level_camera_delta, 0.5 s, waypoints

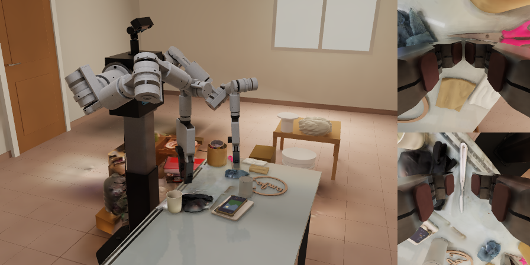R -61 815 1593, -1 100 0, -31 -1 95, 41. L 208 887 1892, 6 100 -2, 12 1 99, 20. Camera 895, 0 34 94, 100 0 0

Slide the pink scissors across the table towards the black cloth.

R499501500500500500499 L494500499500506500499
